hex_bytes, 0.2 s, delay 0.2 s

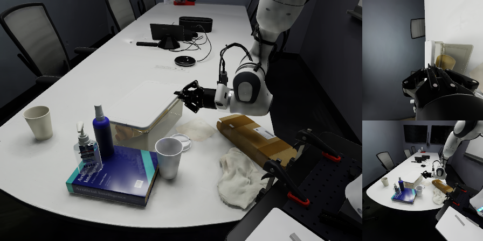R 8 468 844, -90 14 40, 13 99 -6, 13. Camera 610, 3 57 82, 100 -5 0

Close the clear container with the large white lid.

7FF7E97FC800800800AED
